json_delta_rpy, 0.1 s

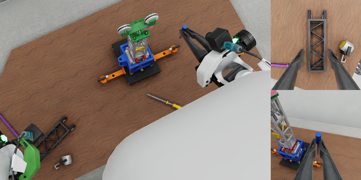R 306 -147 202, 94 21 -26, 22 -98 0, 7. L 252 232 67, 16 -49 -86, -94 -34 2, 40. Camera 151 45 817, 15 -8 -99, -45 -89 0

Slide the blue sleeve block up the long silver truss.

{"right": {"position": {"x": 0.7, "y": 0.4, "z": 0.4}, "rotation": {"roll": 0.3, "pitch": 0.3, "yaw": -0.5}, "grip": 0.00}, "left": {"position": {"x": 0.9, "y": -0.4, "z": -0.4}, "rotation": {"roll": 0.1, "pitch": -0.5, "yaw": -0.2}, "grip": 1.00}}
